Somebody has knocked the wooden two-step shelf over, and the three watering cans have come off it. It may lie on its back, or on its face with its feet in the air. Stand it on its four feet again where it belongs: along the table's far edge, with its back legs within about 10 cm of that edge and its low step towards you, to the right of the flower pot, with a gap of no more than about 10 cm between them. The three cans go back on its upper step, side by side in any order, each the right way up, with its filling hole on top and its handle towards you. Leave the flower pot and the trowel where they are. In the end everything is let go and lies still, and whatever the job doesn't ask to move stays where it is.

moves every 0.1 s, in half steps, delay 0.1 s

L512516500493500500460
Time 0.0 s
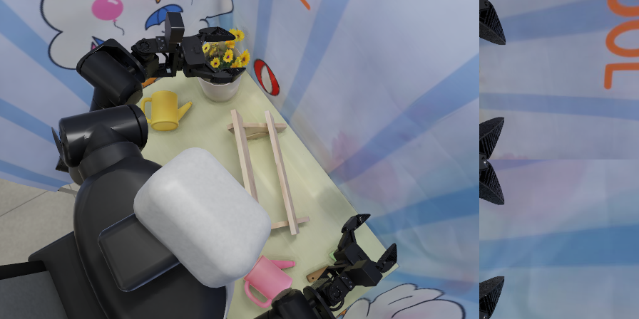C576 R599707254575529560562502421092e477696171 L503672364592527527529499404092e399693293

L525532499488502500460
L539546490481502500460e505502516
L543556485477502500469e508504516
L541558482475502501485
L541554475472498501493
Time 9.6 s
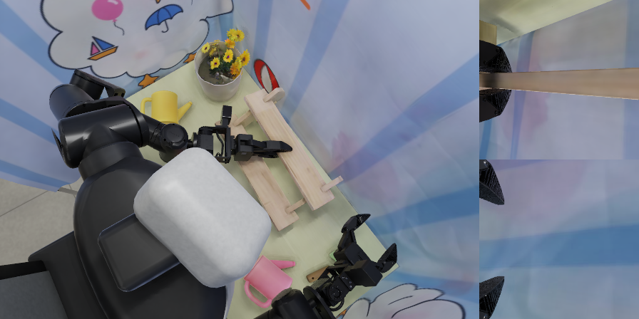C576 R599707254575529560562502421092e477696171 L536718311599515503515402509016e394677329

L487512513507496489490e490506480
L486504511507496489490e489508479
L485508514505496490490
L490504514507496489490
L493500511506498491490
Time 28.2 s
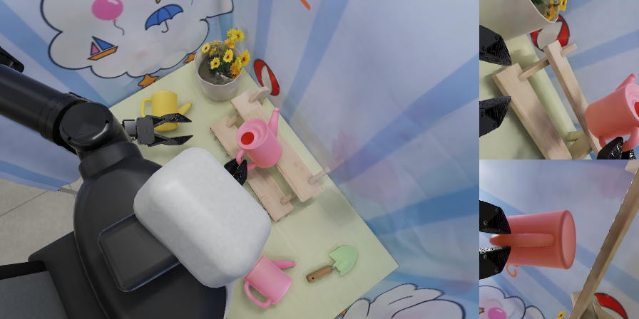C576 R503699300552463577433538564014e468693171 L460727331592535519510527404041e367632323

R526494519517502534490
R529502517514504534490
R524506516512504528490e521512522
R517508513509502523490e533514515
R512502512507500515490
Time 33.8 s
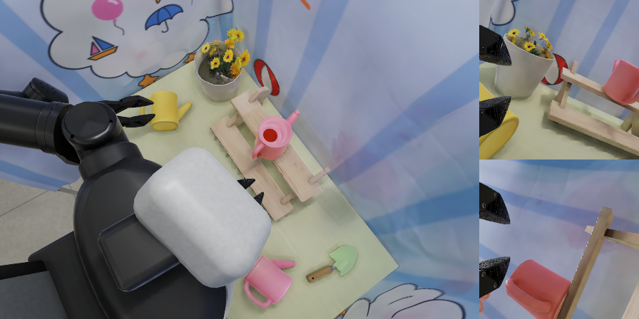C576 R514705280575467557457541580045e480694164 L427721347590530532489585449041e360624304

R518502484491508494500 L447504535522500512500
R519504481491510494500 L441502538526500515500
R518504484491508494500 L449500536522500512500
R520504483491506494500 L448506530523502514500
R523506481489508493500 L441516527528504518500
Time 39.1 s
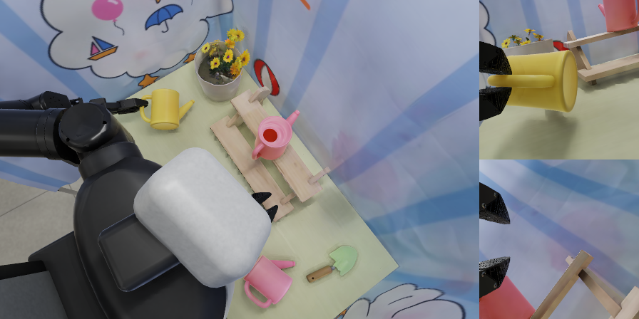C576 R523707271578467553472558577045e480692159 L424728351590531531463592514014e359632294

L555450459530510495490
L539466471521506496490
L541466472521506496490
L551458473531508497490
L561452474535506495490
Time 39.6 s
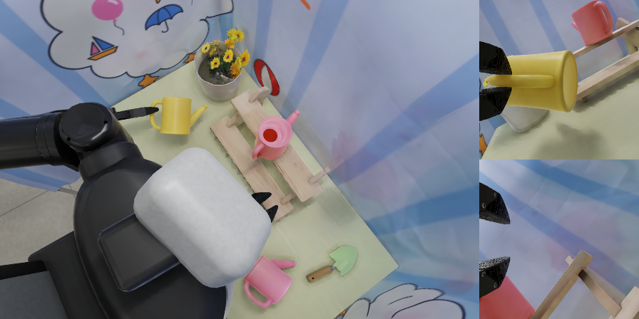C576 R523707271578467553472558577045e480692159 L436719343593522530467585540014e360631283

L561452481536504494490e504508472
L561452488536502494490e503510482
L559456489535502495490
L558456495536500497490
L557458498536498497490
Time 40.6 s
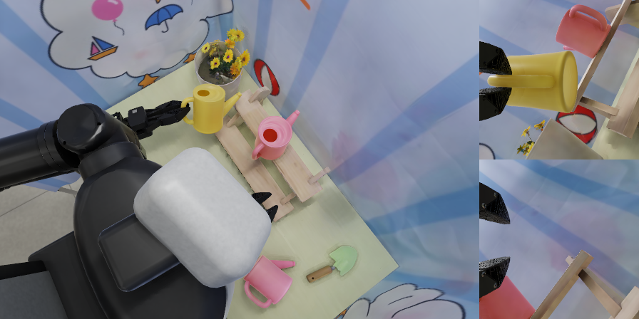C576 R523707271578467553472558577045e480692159 L465699339593496537467539586014e365647272

L552468496536494494490e515554512
L557482486535494495490
L558484488534492493490
L562496490531490493490e538578497
L563506492527492495490e538574512
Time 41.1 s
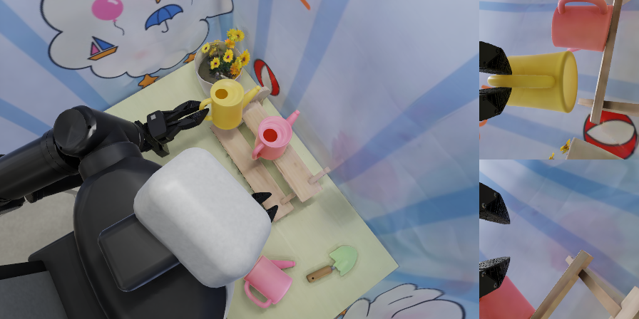C576 R523707271578467553472558577045e480692159 L478696336590482540462514592014e371660270

L555510487521496496490
L542510495513496499490
L535514500509496499490e515530524
L529514501507496500490e505524539
L526512493
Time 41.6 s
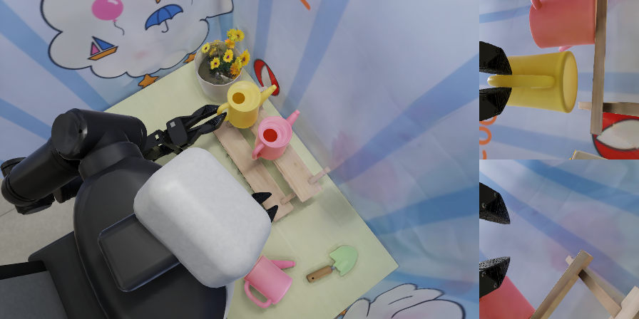C576 R523707271578467553472558577045e480692159 L489699334589476540459502591014e377672273

L520508495503500501490
L515506498e501510525
L512504500502498499490e498508534
L513504494504502500490
L514504496
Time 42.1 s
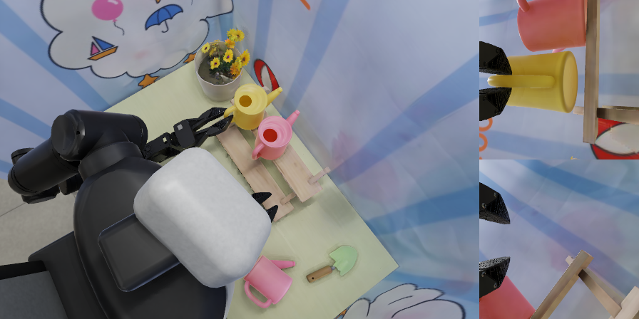C576 R523707271578467553472558577045e480692159 L493702333589476539459499591014e378675279

L512504500
L509504499503498501490e502506518
L504502500e498502520
hold
hold
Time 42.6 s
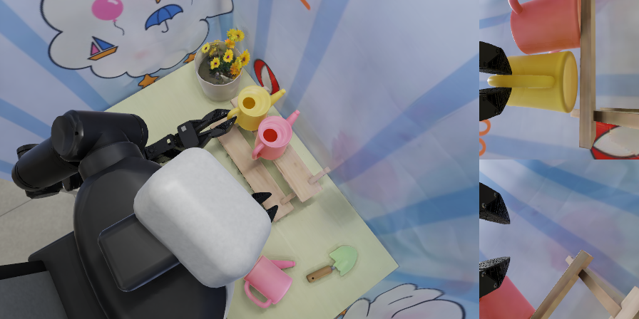C576 R523707271578467553472558577045e480692159 L495702333588476540458498591014e379676281

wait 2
L498502501499500498490
L497508499500500496490
L497514499
L498512501e504506514
L497510502499500498490e504506514
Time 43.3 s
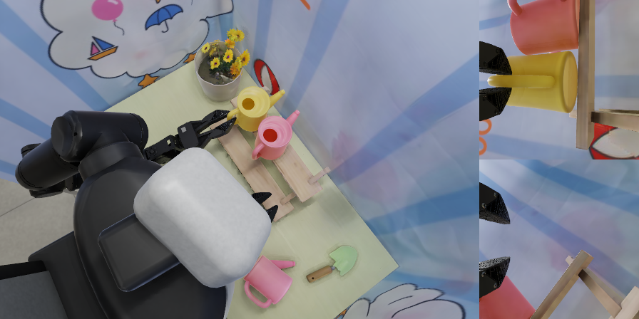C576 R523707271578467553472558577045e480692159 L494704333588474540458499591014e380678282

L496512498498500497490
L496514500
L497512499
L498512501
L500512500
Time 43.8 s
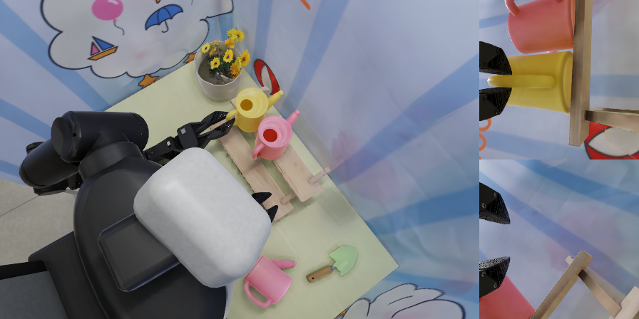C576 R523707271578467553472558577045e480692159 L494707333587473540458500591014e382679283

L500514500
L500510500e506508510
L501510502e504504510
L501508502
L500508500500500500532
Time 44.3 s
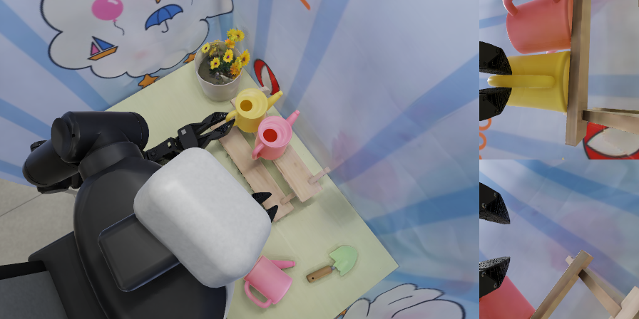C576 R523707271578467553472558577045e480692159 L494707333587472540458500591014e383680284

L500508500500500500532
L500506500498500501528
L500502500498500501512
hold
hold
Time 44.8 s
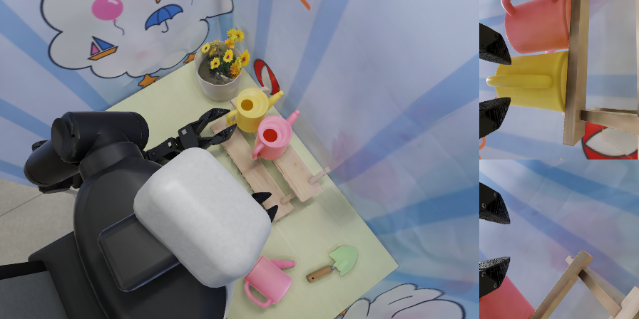C576 R523707271578467553472558577045e480692159 L494708333587472540458500591044e383680284

L499504498
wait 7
R496506493499500506500 L488496496
R494510487498496513500 L476492491
R487520475497492525500 L463486485
R483526466497490533500 L456484485
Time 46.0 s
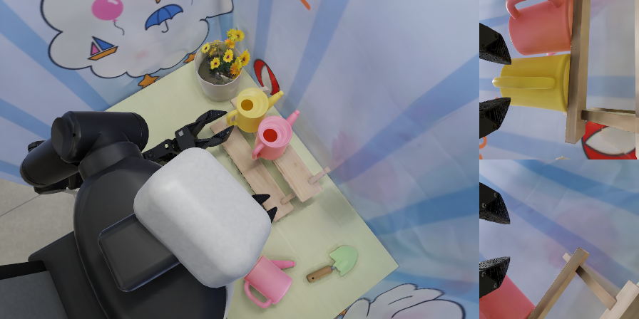C576 R522709269579476556464556575045e480689154 L490707331587472540458501591044e381678283

R478528457493488535500 L457484487
R478530453492488533500 L462484488499500498500
R480530444487488525500 L478482499498500497500
R483532438483488515500 L493482507497500495500
R485532438483490511500e519448446 L500480507497500492500e500500496
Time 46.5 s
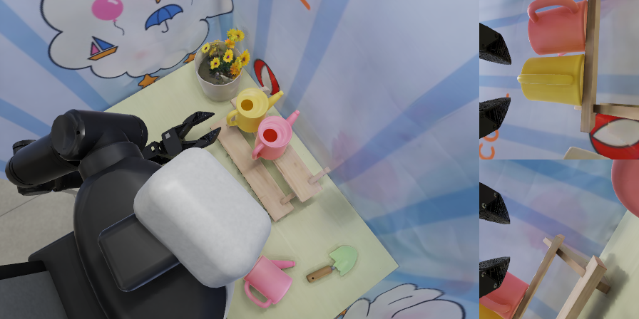C576 R517718256576501565444551565045e483678139 L482704330586472541458503591044e376674282

R480532442482492504500e509454457 L500484504497500495500e502500492
R477532439478494499500 L500486507497498495500
R474534439476494496500 L498486508
R484518463486496497500 L500490504
R480516463487498494500 L500492504499500498500
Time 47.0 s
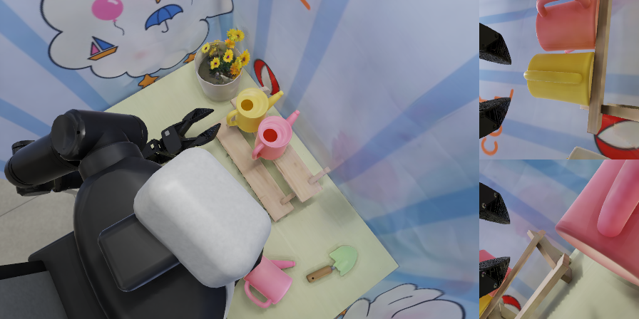C576 R512725243572513568440560552045e486668130 L482701331585470542458507590044e376673282

R472522451482498490500 L499492506498500497500
R462532441478496490500 L500492504
R460528440477498486500 L501492502500500496500
R459526441476498484500e473478491 L500490504
R461524449479498489500 L502492503
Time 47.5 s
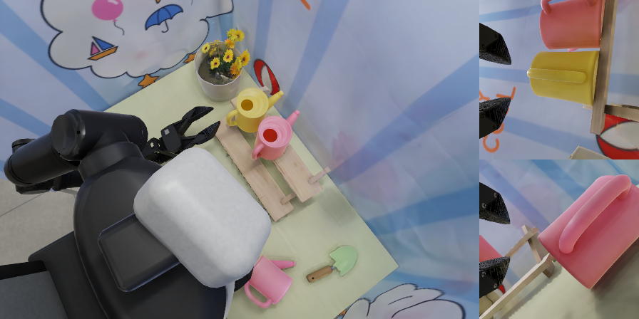C576 R504731229572517567447576538045e485664127 L482699332584468543457509590044e376673283

R466522446478498488500 L502492503
R469520442475498482500 L500494504499500498500
R473516456482498485500 L498496504
R476516454480498487500 L499496503499500498540
R482518441473498479500 L501494502499500498540
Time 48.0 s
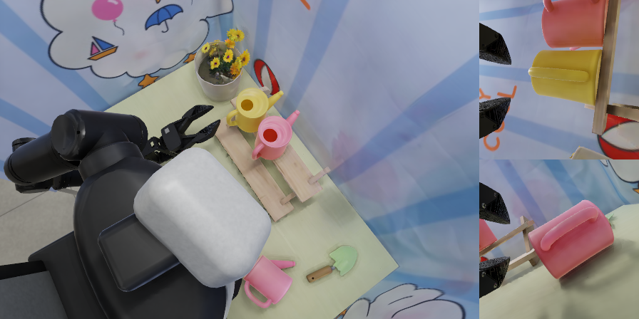C576 R497736215574520564459589519045e479660126 L482699333584468544457510590061e376673283

R490518434471498476500 L501494502499500498539
R498516436474498476500 L499496503500500500521
R500508462484500486500e481490500 L500498500502500499509
R507506470485500488500e481490500 L500498500
R514506466483500484500 L499498503
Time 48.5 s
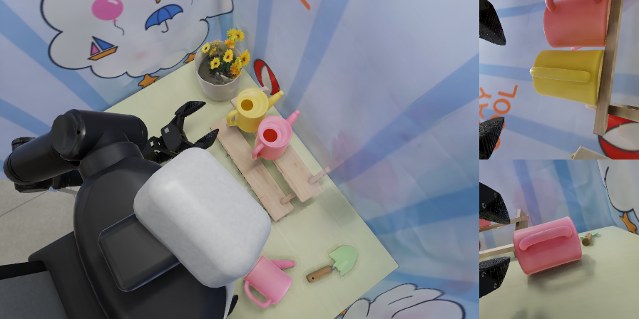C576 R497738204576519562473596503045e477658126 L482698333584468544457511590092e376673283

R515506463482498483500
R507502481491500489500
R508500486493500493500
R511498484492500491500
R513498483492498491500
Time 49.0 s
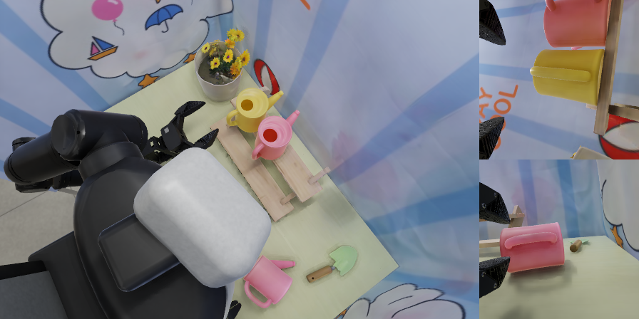C576 R500739197578518560483598492045e475657125 L482698333584467544457511590092e376673283

R510500486495498491500
R507500489496500493500 L501500502
R508500490496500493500
R509498492496500493500
R508500490494500494500
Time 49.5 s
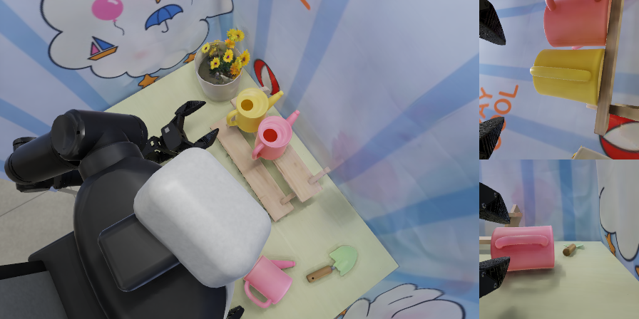C576 R502739194578516560489599488045e475656125 L482698333584467544457511590092e376673284

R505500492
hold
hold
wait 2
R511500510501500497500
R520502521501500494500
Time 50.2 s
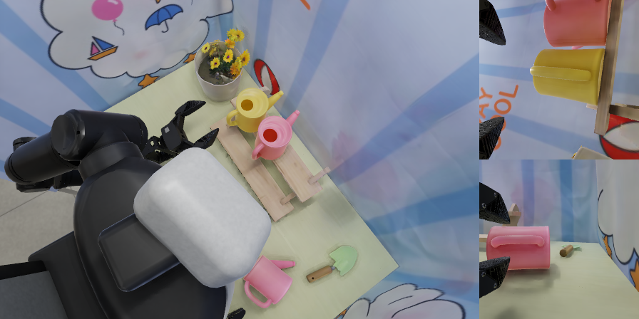C576 R503740194579516560490599487045e475657126 L482698333584467544457511590092e376673284

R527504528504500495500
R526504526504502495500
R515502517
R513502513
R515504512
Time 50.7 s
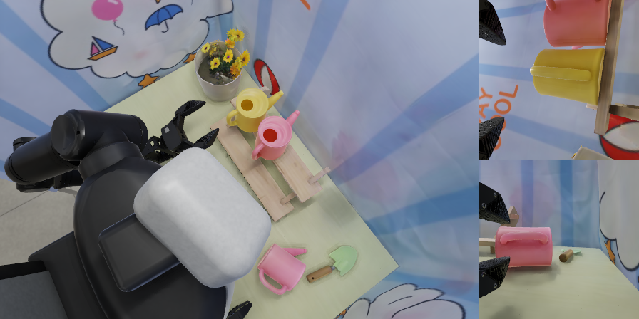C576 R508740198579513559493599488045e476660127 L482698333584467544457511590092e376673284

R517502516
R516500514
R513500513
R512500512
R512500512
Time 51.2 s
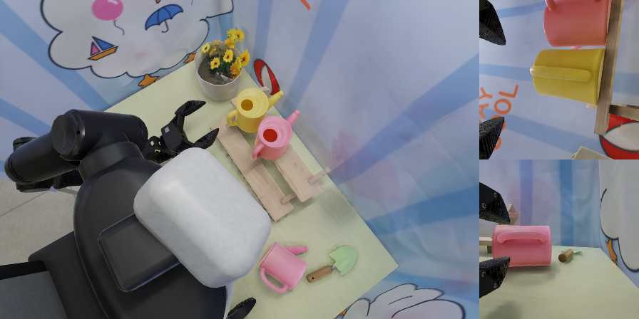C576 R511741201580512559493599488045e477661127 L482698333584467544457511590092e376673284

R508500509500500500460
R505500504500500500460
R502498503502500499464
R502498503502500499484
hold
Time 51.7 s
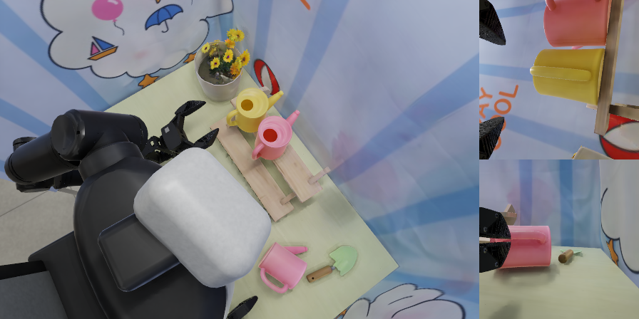C576 R512741202580512559494599489000e477661128 L482698333584467544457511590092e376673284

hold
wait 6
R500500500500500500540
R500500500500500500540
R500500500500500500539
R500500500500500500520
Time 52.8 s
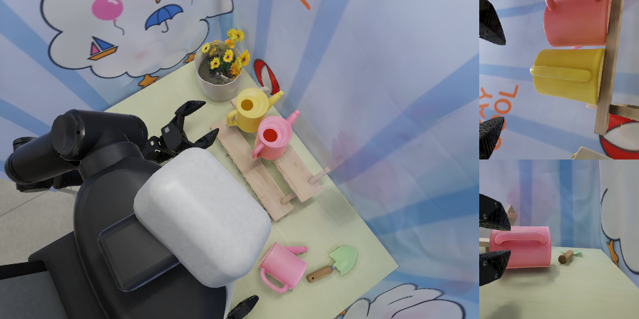C576 R513741202580512559494599489037e477662128 L482698333584467544457511590092e376673284

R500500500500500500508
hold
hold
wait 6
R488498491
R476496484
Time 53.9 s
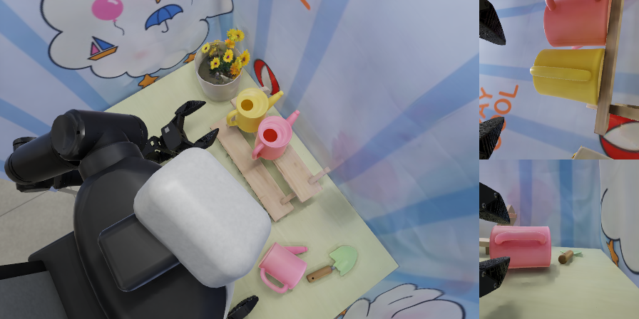C576 R512740202580511560495599489045e476661128 L482698333584467544457511590092e376673284

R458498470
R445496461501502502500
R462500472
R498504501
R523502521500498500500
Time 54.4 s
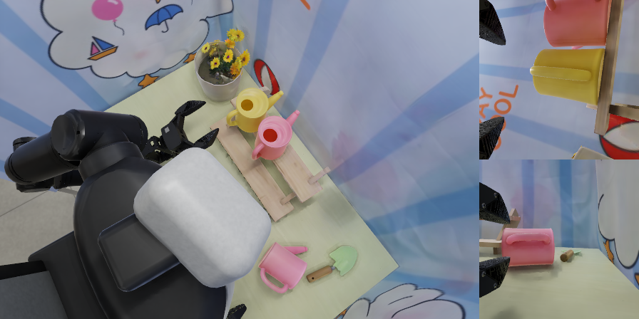C576 R504740196580512559493599489045e474660127 L482698333584467544457511590092e376673284

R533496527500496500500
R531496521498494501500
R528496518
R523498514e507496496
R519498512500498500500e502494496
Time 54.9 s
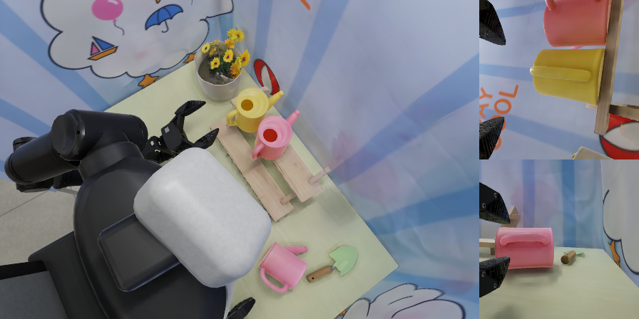C576 R512740202578512561493599489045e478660126 L482698333584467544457511590092e376673284

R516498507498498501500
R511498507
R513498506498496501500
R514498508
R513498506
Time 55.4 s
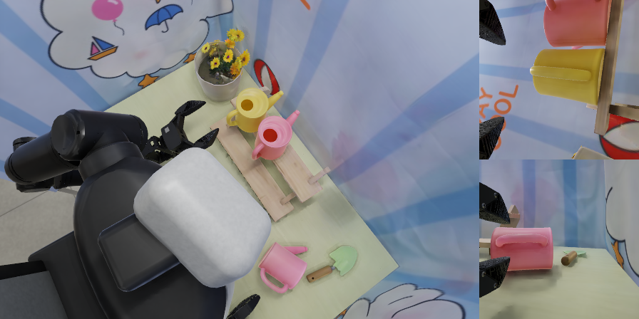C576 R514739204577513563493599488045e479659126 L482698333584467544457511590092e376673284

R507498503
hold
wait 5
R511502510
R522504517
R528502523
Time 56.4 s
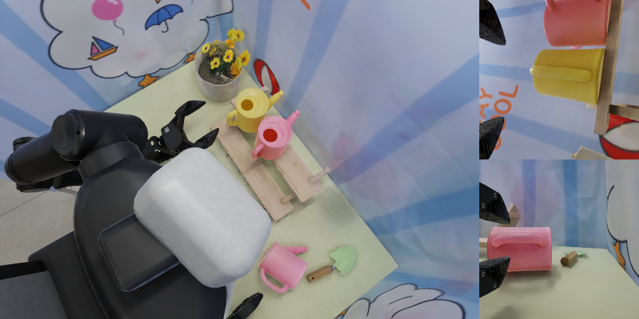C576 R518740206576514563492599488045e481660126 L482698333584467544457511590092e376673284

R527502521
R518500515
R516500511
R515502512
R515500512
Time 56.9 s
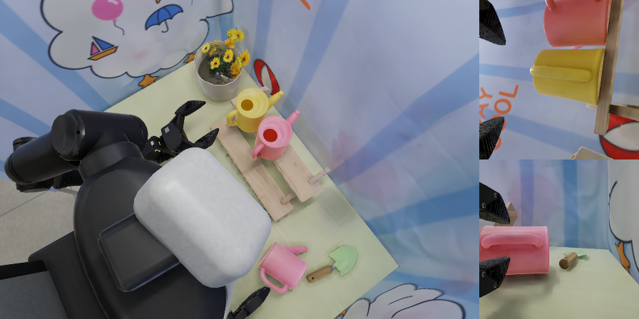C576 R522741209576514563492599488045e482662127 L482698333584467544457511590092e376673284

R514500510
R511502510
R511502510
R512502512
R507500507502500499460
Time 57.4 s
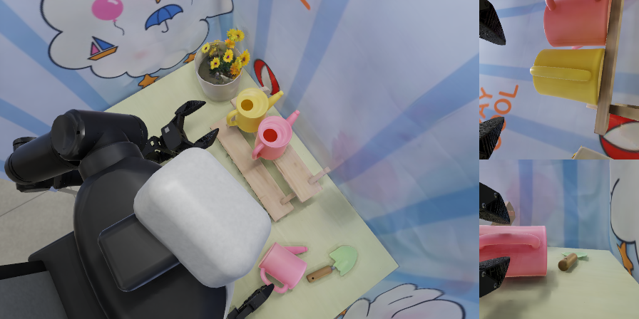C576 R525741212576513563493599488040e483663127 L482698333584467544457511590092e376673284

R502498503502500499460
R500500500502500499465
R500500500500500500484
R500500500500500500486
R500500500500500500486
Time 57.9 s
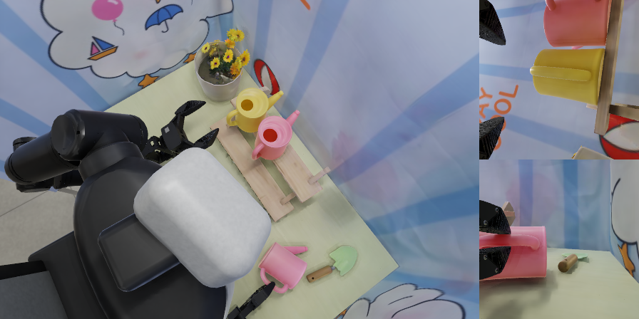C576 R525741212576513563493599488015e484663127 L482698333584467544457511590092e376673284

R498500501500500500486
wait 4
R500486500
R500470500
R497442514501498494490
R495422526502496487490
R491426550502492477490
R487440567500490469490
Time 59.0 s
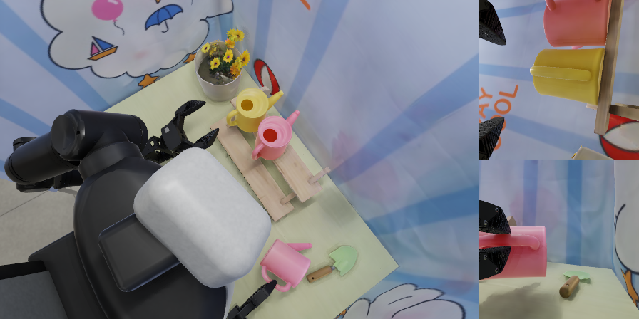C576 R524725219575503567507599488015e483662127 L482698333584467544457511590092e376673284

R489456570499490468490e470538528
R489466566498488471490
R496480543498492478490
R493478546498494478490
R489474558495492473490
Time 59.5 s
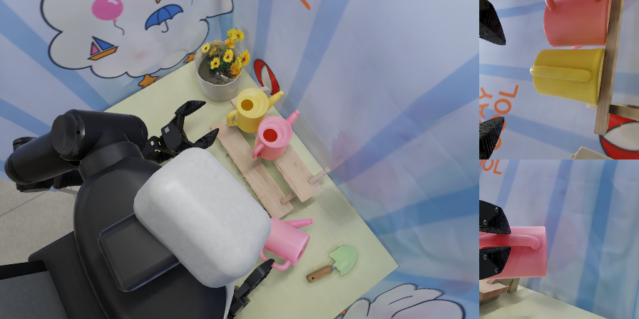C576 R522717232568488572530595487015e480669132 L482698333584467544457511590092e376673284

R492480547496492479490
R493482546496492479490
R489476558495492473490
R492480547496494479490e484522524
R492482545494496478490e486520523
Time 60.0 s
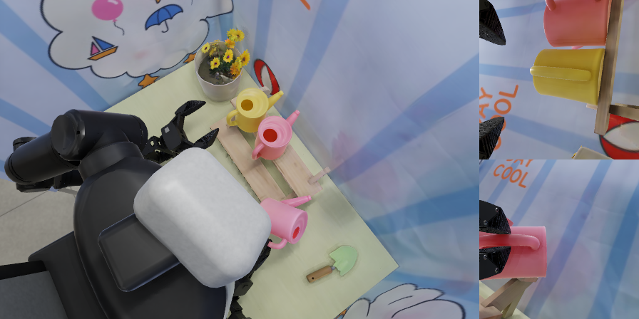C576 R519711246559477578550586487015e478676138 L482698333584467544457511590092e376673284

R491478555491496470490
R496484543495496480490
R497484542494496478490
R491478555490496469490
R498474558490498464490
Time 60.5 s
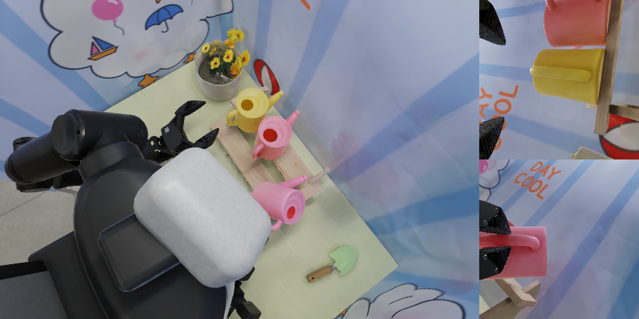C576 R516705259549470582570570484015e476681143 L482698333584467544457511590092e376673284

R503478550487500463490
R511482538485504465490
R521484527486508466490
R531488516484512467490
R536492513484512467490
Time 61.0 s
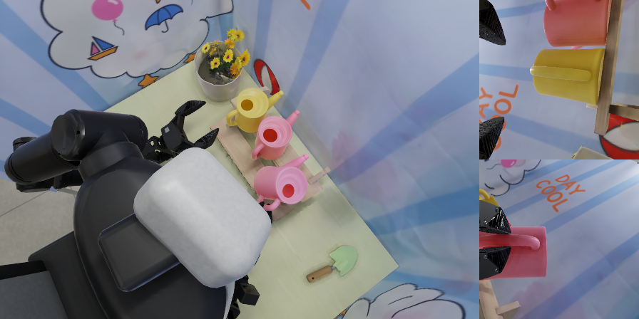C576 R518700269542467585587542473015e474685149 L482698333584467544457511590092e376673284

R539496514486514469490
R539498518484516470490e477510524
R536508527482518471490e472512534
R533512531483518476490
R523512521489512486490
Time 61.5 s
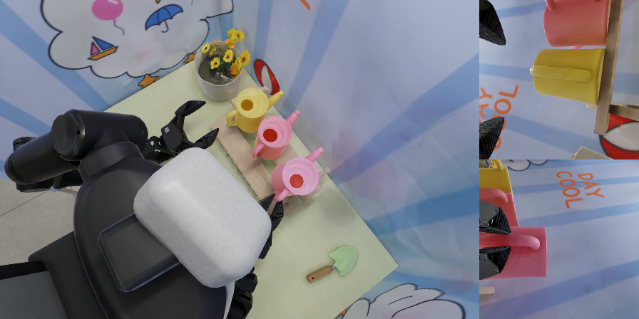C576 R526701275544469584590513458015e471687154 L482698333584467544457511590092e376673284

R514510519492510491490
R505514523491508494490
R505512523492506495490e514510510
R506510517495506496490e523510502
R499506517497502495490
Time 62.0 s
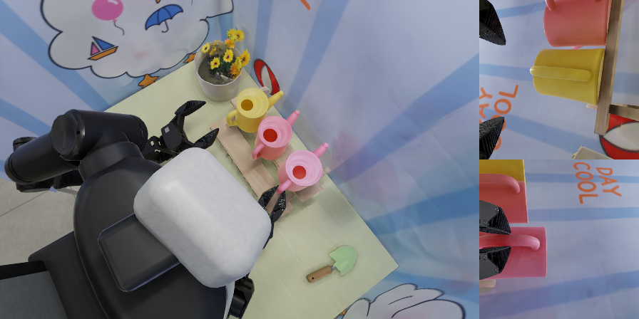C576 R528703280548471583587504451015e469689159 L482698333584467544457511590092e376673284

R498508515495502496490
R502508515496504498490
R506506513496506498490e517506504
R505506511496504498490e523508500
R498500508
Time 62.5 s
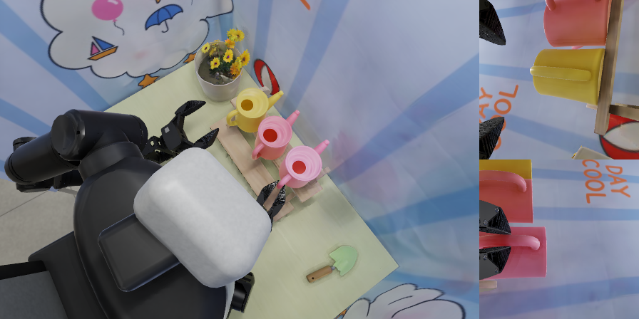C576 R528706283550473582586500448015e471691161 L482698333584467544457511590092e376673284

R498498504
hold
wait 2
R500506500
R499512498
R498514497499498498490
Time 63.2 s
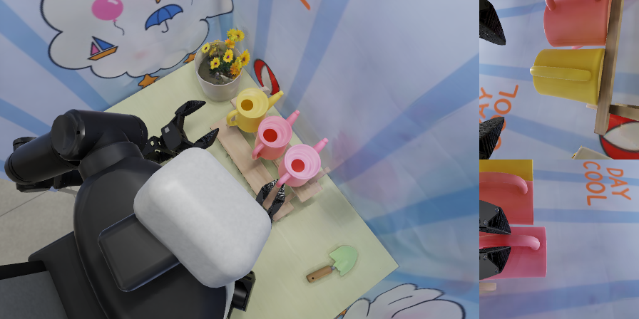C576 R527707284549473583586500449015e474691160 L482698333584467544457511590092e376673284

R497514499e523504495
R497516499e527504495
R497514499
R497514499
R499516498
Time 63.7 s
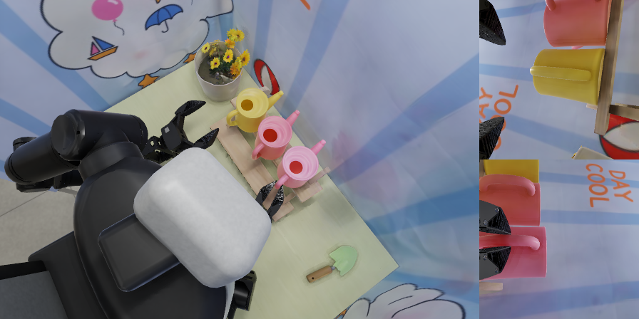C576 R527709283548473583586499449015e477692160 L482698333584467544457511590092e376673284

R500514500
R501508502e513502499
R501506502e512502497
R498506501497498499532
R500506500497500499532
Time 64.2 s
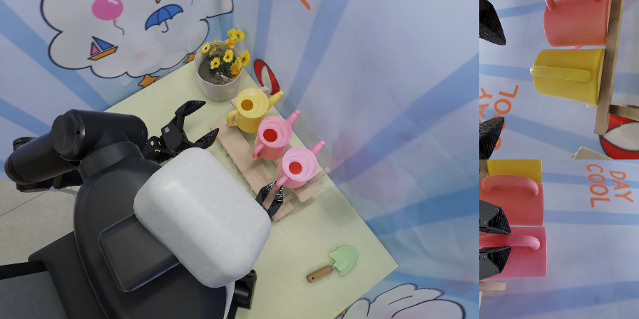C576 R527711283548473583586498449027e479693161 L482698333584467544457511590092e376673284

R500504500498500501527
R502502499500500500511
hold
hold
hold
